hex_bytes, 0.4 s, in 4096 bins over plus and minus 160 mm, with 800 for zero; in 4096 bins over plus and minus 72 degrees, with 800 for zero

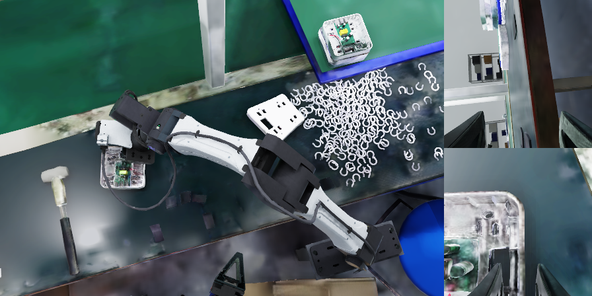R -224 1022 263, -54 84 0, 1 1 100, 26. L 33 1025 1, 34 17 93, -7 99 -15, 56. Camera 1047, 0 97 25, 100 0 0

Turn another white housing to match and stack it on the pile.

8057F0808800800800FFF8008008008008008006D0
